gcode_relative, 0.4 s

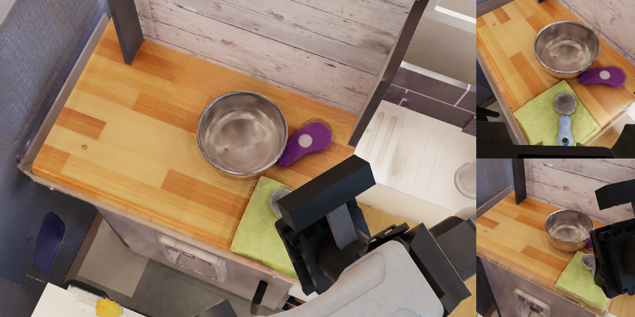R 304 -130 57, 39 59 -71, 81 -59 -4, 40. Camera 147 -102 769, 30 12 -95, 37 -93 0

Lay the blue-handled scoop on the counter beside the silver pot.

G91 G1 X4.2 Y6.3 Z-14.7 A0.1 B-0.1 C-0.7 S40.4
